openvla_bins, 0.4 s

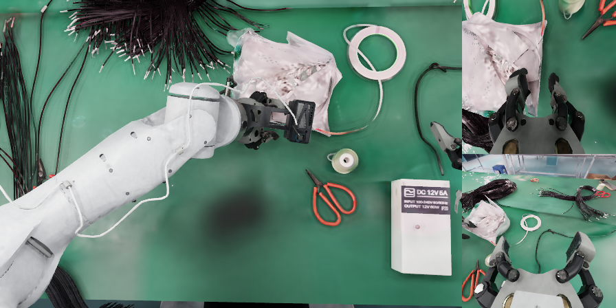R 384 -69 694, -23 -90 37, 97 -25 -2, 120. L 82 -63 828, 58 -6 82, -11 98 15, 39. Camera 874, -5 -13 -99

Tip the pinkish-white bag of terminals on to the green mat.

128 128 128 128 128 128 255 131 128 137 128 128 128 80
